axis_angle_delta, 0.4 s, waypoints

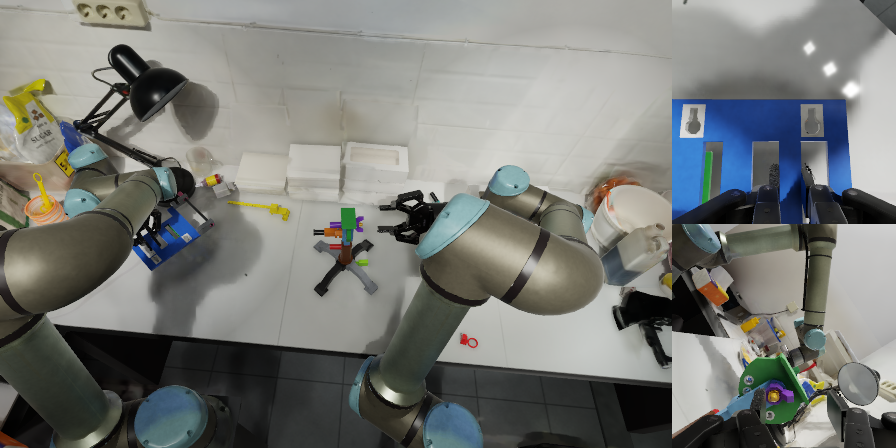R 467 -134 252, -10 99 1, 51 4 86, 53. L 459 504 71, -17 -20 -96, -75 66 0, 19. Camera -96 -38 1053, 56 2 -83, 6 -100 2

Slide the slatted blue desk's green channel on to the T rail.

right position: 0.0 0.0 0.0; gripper: 5.2
left position: 0.1 0.0 17.1; rotation: 0.34 -0.94 0.06 0.2; gripper: 0.0
